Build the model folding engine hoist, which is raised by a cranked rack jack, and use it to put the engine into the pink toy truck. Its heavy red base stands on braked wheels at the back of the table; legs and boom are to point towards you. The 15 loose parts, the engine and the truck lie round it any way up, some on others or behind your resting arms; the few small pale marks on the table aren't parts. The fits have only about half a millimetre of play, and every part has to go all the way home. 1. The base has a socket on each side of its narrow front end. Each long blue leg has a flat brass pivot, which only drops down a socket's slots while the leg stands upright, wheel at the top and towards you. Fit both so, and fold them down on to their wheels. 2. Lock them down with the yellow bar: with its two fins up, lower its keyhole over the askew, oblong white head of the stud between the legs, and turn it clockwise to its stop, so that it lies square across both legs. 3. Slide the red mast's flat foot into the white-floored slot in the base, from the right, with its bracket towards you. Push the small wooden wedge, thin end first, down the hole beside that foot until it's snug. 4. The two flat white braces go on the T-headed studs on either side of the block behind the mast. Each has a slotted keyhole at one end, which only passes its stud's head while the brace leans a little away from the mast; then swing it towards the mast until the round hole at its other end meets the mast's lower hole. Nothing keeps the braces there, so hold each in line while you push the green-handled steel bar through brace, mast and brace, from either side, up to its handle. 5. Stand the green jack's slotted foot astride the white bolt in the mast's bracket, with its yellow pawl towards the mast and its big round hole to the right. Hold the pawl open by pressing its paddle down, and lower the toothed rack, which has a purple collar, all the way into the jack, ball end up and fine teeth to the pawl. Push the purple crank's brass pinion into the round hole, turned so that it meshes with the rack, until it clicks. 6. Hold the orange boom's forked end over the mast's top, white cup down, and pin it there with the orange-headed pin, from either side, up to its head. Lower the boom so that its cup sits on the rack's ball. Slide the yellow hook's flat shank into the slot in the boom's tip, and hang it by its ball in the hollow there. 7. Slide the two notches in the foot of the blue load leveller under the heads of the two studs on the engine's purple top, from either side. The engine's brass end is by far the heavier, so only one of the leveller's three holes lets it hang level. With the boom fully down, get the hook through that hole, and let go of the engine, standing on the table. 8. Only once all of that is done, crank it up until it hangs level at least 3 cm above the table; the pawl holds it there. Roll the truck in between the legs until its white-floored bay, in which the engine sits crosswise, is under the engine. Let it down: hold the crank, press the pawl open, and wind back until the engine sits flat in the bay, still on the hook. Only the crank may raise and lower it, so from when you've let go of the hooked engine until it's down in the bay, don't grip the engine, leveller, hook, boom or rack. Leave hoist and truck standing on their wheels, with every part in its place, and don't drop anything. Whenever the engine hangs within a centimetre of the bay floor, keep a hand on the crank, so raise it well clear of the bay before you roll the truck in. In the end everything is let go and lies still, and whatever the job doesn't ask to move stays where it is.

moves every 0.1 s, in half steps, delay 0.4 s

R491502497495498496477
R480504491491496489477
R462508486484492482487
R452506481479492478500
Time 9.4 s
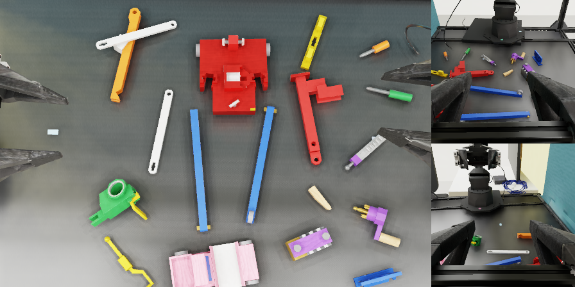C575 R539621293401497515515499599057 L456626288599510498498498400057

R444514480474492471500
R441518479475494469500
R439520480474498467500
R439522480474500467500
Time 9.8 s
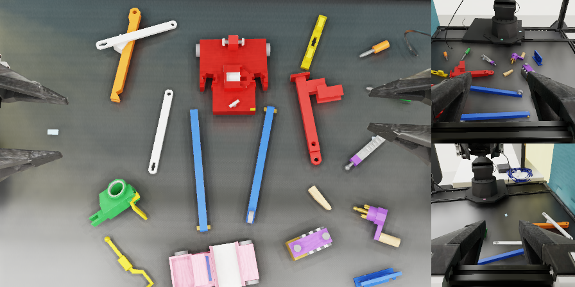C575 R536624292401507513513505599034 L456626288599510498498498400057

R440524482475504466500
R441528483480508465500
R444530487484510465500
R445532488487512465500
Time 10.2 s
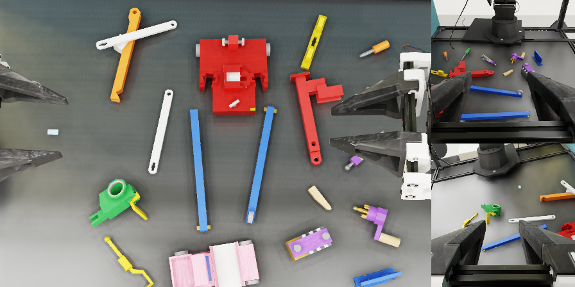C575 R526630289405529508514519597034 L456626288599510498498498400057

R447532492488516467500
R448534491488520467500
R451536494492524469500
R452536496495526470500
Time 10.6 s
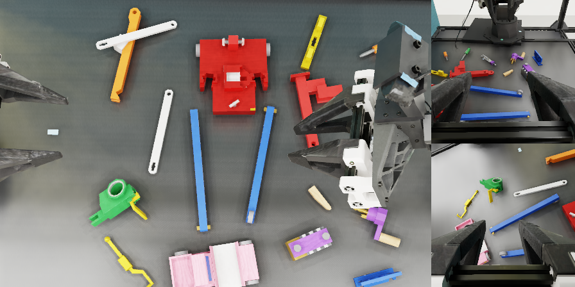C575 R517639287415553508527529592034 L456626288599510498498498400057

R453534497499528472500
R453534497501530476500
R456534498505532478500
R457532497507534481500
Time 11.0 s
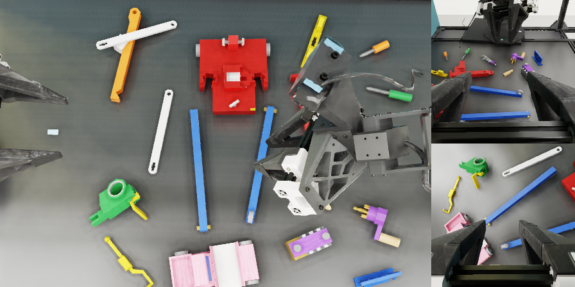C575 R509649286431571514547529584034 L456626288599510498498498400057

R460530500511536483500
R461528499515536486500
R463526502517536489500
R463524498519536492500
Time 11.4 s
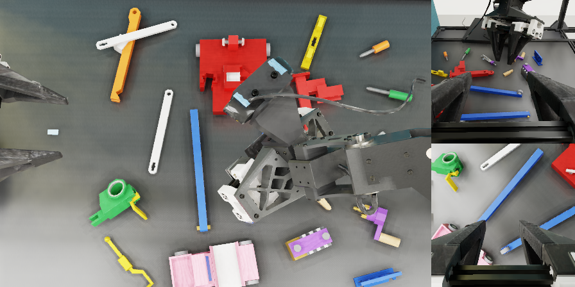C575 R502659286450583526568519571034 L456626288599510498498498400057

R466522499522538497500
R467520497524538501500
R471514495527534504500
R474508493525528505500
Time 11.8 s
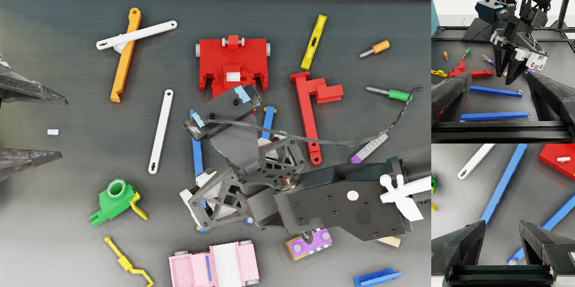C575 R497668287468585542585506552034 L456626288599510498498498400057

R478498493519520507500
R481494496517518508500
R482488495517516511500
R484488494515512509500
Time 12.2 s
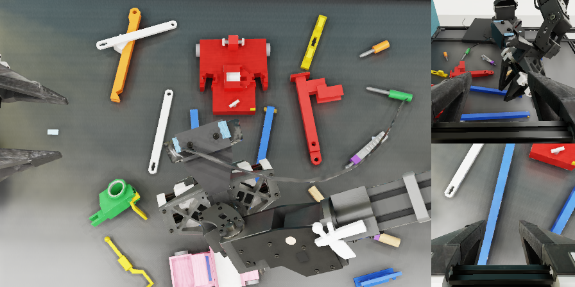C575 R493677287483579559595498530034 L456626288599510498498498400057

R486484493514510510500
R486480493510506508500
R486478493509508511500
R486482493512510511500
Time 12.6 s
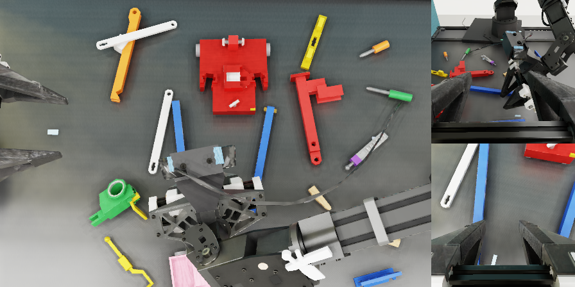C575 R491681287490572568598497518034 L456626288599510498498498400057

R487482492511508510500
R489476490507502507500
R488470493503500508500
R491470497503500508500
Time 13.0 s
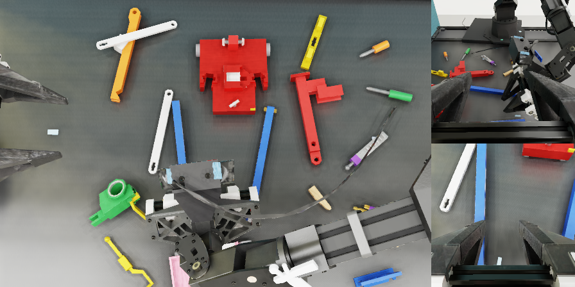C575 R490683286493568573599498511034 L456626288599510498498498400057

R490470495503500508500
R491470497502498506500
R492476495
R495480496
